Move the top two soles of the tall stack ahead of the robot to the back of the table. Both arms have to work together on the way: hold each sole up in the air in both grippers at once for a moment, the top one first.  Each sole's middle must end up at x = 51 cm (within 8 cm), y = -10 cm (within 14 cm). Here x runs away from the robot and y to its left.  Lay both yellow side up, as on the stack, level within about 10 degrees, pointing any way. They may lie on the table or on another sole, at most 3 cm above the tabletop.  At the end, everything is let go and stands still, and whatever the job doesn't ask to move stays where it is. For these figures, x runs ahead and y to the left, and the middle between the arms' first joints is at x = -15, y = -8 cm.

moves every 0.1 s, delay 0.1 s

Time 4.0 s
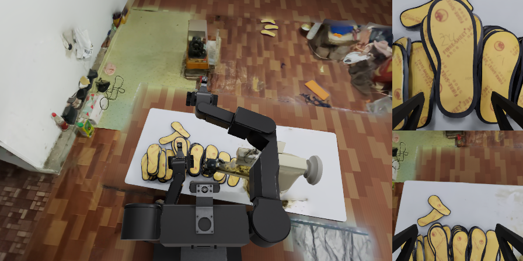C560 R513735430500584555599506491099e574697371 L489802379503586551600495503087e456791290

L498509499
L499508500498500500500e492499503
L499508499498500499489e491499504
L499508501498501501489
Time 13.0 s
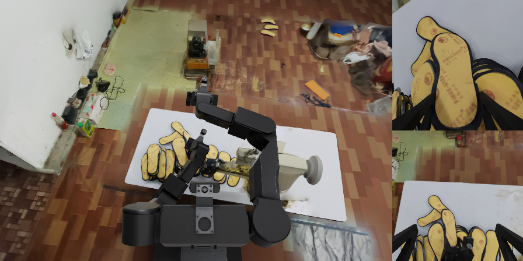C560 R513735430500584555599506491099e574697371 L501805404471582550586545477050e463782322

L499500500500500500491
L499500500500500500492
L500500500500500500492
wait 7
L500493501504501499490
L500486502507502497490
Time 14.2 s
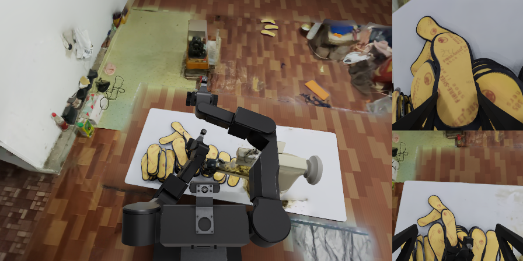C560 R513735430500584555599506491099e574697371 L501805404471581550586545477049e462782322

L499478502511503495490
L501471504515504493490
L502469503517504492490
L501471502517504491490
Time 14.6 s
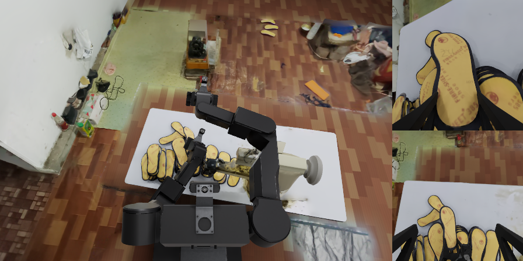C560 R513735430500584555599506491099e574697371 L500796405480573566589541481049e458784318

L501473501517505491490
L500473501517505492490
L501474501516504492490
L502474502517504492490
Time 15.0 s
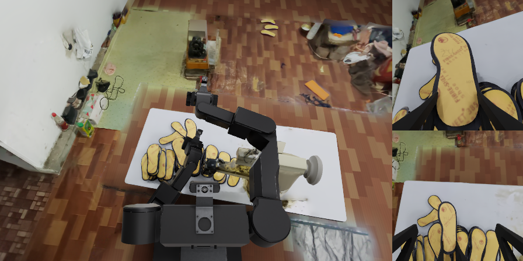C560 R513735430500584555599506491099e574697371 L501787407493557582593534484049e454786313

L504475502517505492490
L504477501516504492490
L505479501516504492490
L508479501516505492490
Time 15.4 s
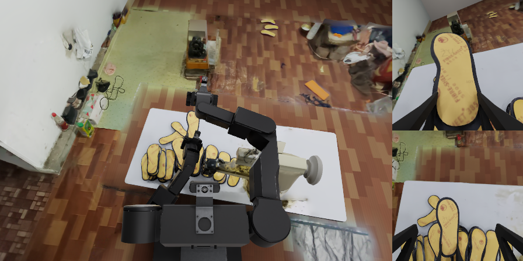C560 R513735430500584555599506491099e574697371 L503778408506535594595526484049e451787309

L506481502516504493490
L507481502516504492490
L508482502515504492490
L506484503515504493490
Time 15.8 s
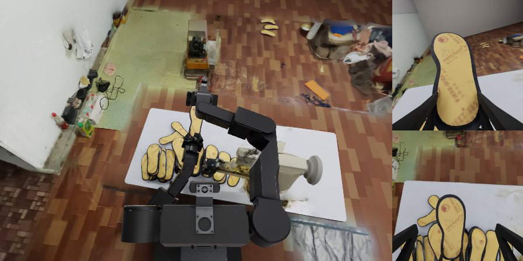C560 R513735430500584555599506491099e574697371 L506769409515509598597518484049e451787307

L507484504515504493490e498499503
L506486504515503493490
L506484504514504494490
L507482504513504494490
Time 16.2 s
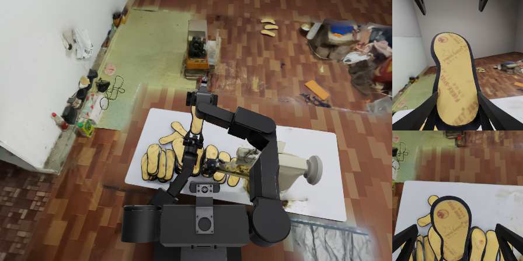C560 R513735430500584555599506491099e574697371 L508763409520485597598510482049e451787307

L507476503511503496490
L507472504508502497490
L506467502506501497490
L506467501503501498490
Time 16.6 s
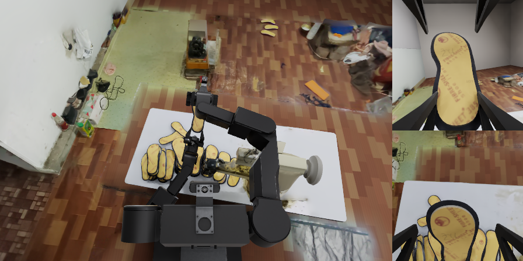C560 R513735430500584555599506491099e574697371 L509757410522475594598509480049e451787308

L506474499503501498490
L505480499504501499490
L504489499
L504490500
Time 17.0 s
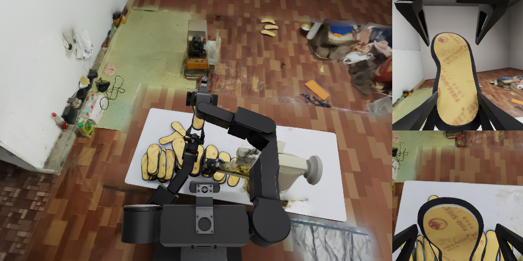C560 R513735430500584555599506491099e574697371 L510753410522474594598508480049e451786310

L503490500
L503491500
L503492500
L503495500
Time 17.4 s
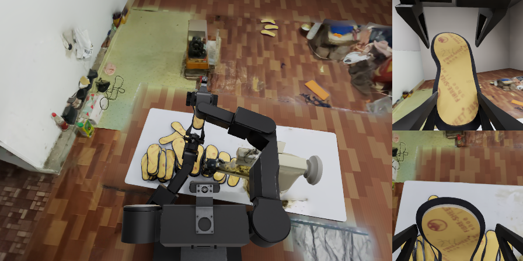C560 R513735430500584555599506491099e574697371 L510751410522473594598508479049e451786310

L502497499
L500498500
L500499500
hold
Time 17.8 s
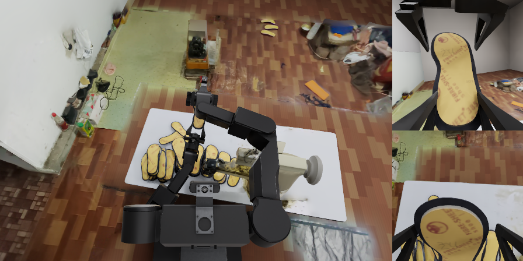C560 R513735430500584555599506491099e574697371 L510750410522472594598508479049e452786311

hold
hold
R501500500500500500461
R501500500500500500461
R500500500500500500476
